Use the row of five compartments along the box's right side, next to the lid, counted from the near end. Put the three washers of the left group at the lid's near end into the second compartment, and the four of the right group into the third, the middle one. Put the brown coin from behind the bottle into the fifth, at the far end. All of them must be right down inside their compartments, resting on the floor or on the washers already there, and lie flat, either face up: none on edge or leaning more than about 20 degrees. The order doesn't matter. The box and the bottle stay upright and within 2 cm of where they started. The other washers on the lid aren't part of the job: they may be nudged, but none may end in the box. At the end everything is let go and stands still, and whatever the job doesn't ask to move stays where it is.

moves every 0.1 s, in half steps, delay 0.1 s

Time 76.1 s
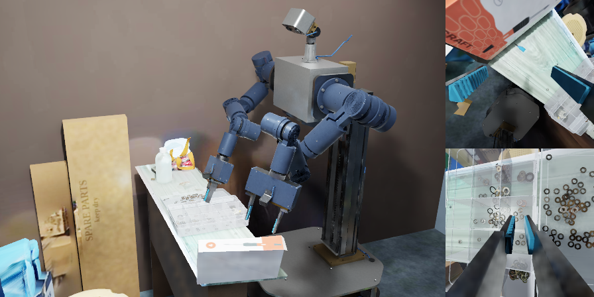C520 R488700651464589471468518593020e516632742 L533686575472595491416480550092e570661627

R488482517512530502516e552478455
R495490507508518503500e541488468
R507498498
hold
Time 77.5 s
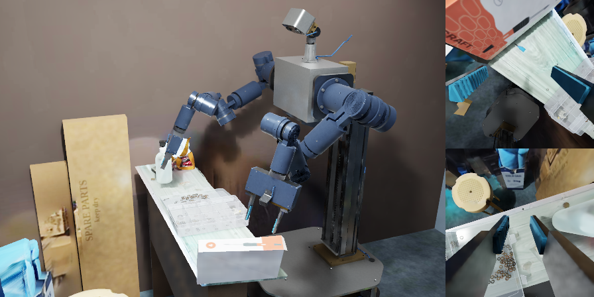C520 R429677713457591501501500600029e492632768 L533686575472595491416480550092e570661627

R400428677501522503500e457496589
R445456610499512502500e477498558
R481484542e492500523
R497498508
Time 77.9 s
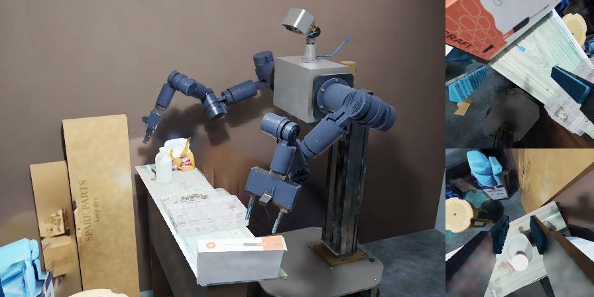C520 R418669733457590504510500600029e485631780 L533686575472595491416480550092e570661627

hold
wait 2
R497518501498502495500e502504501
R497570501486504480500e504514508
R501624503472508465500e506528519
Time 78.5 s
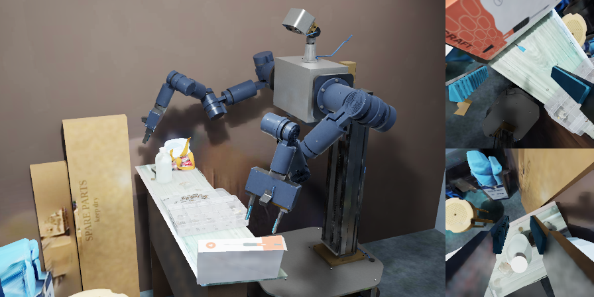C520 R418675732462593500510504599029e486633781 L533686575472595491416480550092e570661627

R509654505464514457500e509536522
R515654505462520459500e511536523
R519628507467520467500e510530519
R513578505480514480500e506520513
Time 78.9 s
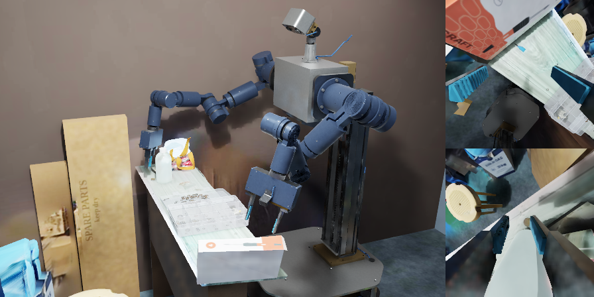C520 R421709734490597476528526592029e487639785 L533686575472595491416480550092e570661627

R506530502493506491500e502506505
R502504501
hold
hold
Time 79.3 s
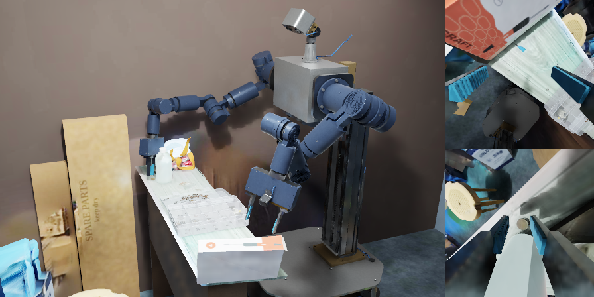C520 R421711734493596474530527592029e488640785 L533686575472595491416480550092e570661627

hold
R498504489498504499500e500494489
R491512471497512497500e497480467
R492512469499514496500e497472461
R497502484501506498500e499484480
hold
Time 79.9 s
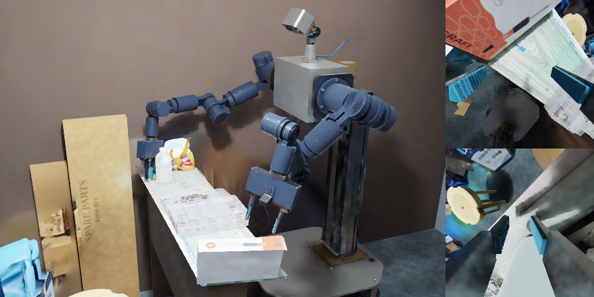C520 R420713729493596474537527589029e488638781 L533686575472595491416480550092e570661627

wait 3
R500502500
R500504500
hold
R500504500
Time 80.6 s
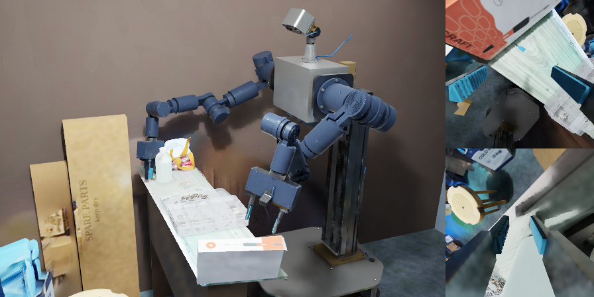C520 R420713729493596474537527589029e488637781 L533686575472595491416480550092e570661627

R500506500
R500504500
R500504500
R500506500
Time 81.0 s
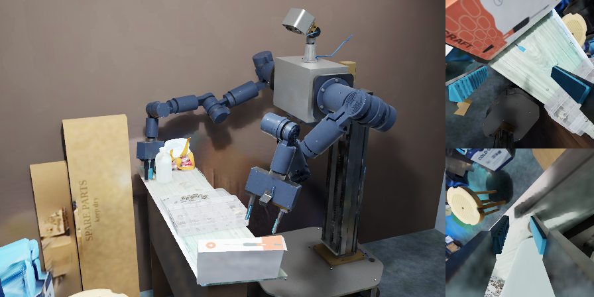C520 R420714729492596474538527589029e488637780 L533686575472595491416480550092e570661627

R500500500
R500500500
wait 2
R500502500
R500504500
R497504508507492505500
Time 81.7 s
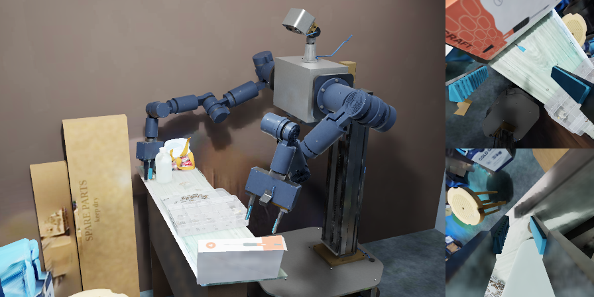C520 R419714729492596474537527589029e488637780 L533686575472595491416480550092e570661627

R492504516516484510500
R491502520517482511500
R491502518517482511500
R491504518516482508500
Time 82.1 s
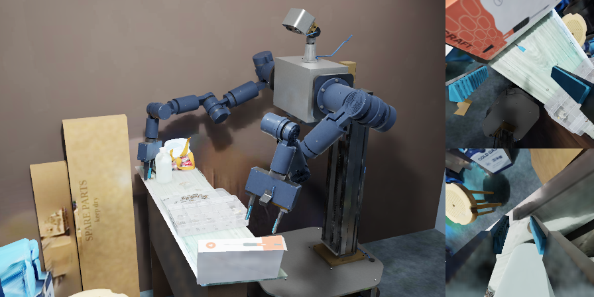C520 R417714732487598484523519595029e488636778 L533686575472595491416480550092e570661627

R491502518514482507500
R496502511509490505500
R496502511508492503500
R495502515509490503500
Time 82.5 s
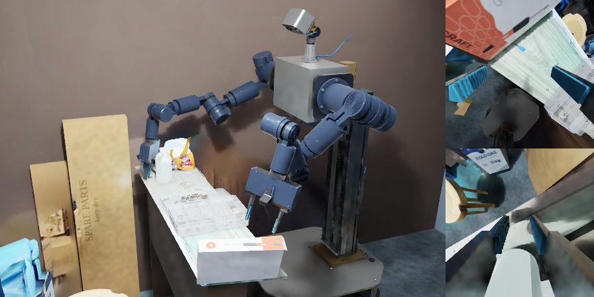C520 R416714735485598491512511599029e488636777 L533686575472595491416480550092e570661627

R495502513509490505500
R498500506506494502500
R499496502
R501496504503500499500
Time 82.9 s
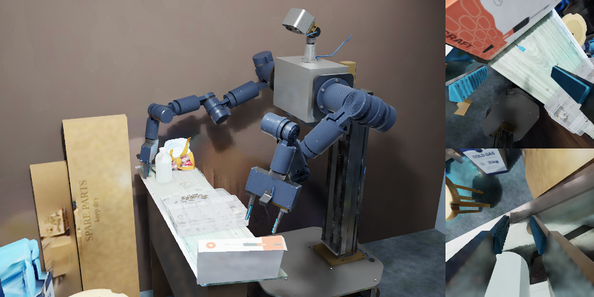C520 R416715737483598495508507599029e488636776 L533686575472595491416480550092e570661627

R503498510504500499500
R503498510504502499500
R504500508504502499500
R502498505504500499500
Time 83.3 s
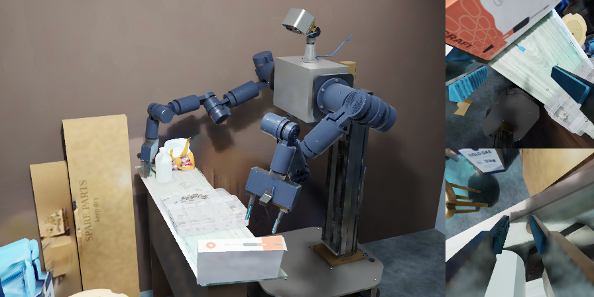C520 R416714739484599498509503600029e488635775 L533686575472595491416480550092e570661627

R502500507505500498500
R504500506
R503498503502500501500
R501500504
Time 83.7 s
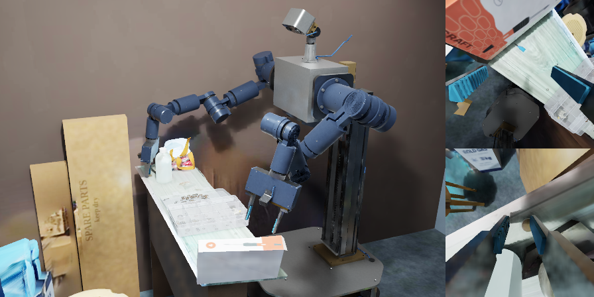C520 R417714740485599501509501600029e488634775 L533686575472595491416480550092e570661627

R501500504
R501498504
R501500504
R501500504e500500500
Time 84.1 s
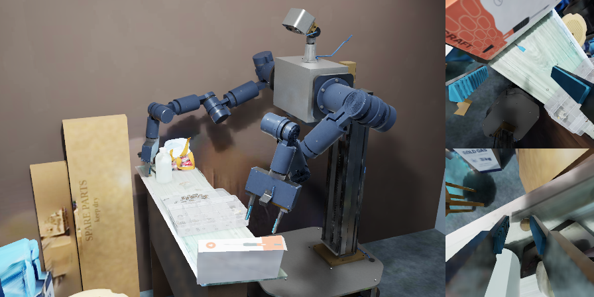C520 R417714741485599501509500600029e488635776 L533686575472595491416480550092e570661627

R503498503
R503498503
R501500504
R501500504
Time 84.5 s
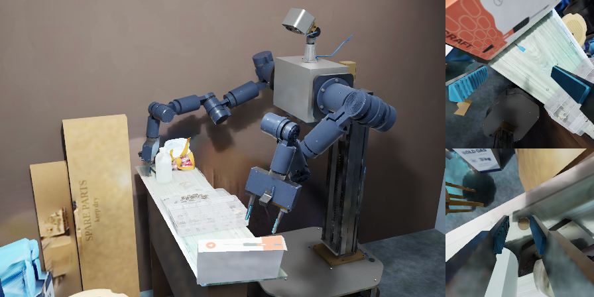C520 R417713742485599501509500600029e488636777 L533686575472595491416480550092e570661627

R501498504
R501498504
hold
hold
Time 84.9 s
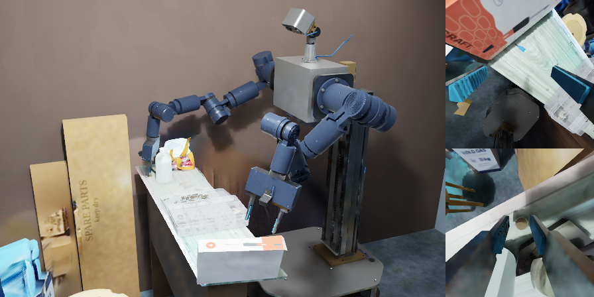C520 R418713743485599501509500600029e488637778 L533686575472595491416480550092e570661627

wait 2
R501500503501500498500
R503502503
R501500503501502498500
R502500505
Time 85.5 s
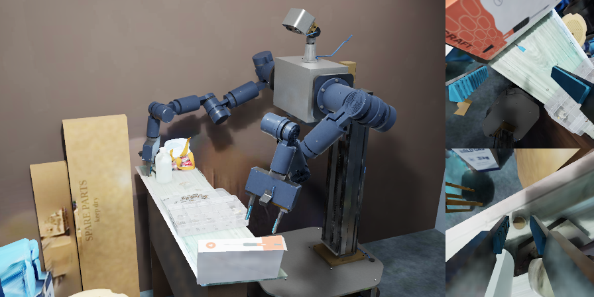C520 R418713744486599502510499600029e488637778 L533686575472595491416480550092e570661627

R501502503
R499506502
R500506500
R502504501
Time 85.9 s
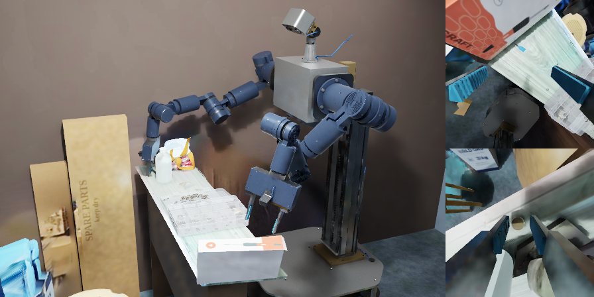C520 R418714744486599502510500599029e488636778 L533686575472595491416480550092e570661627

R502504501
R499504502
R500506500
R500504500
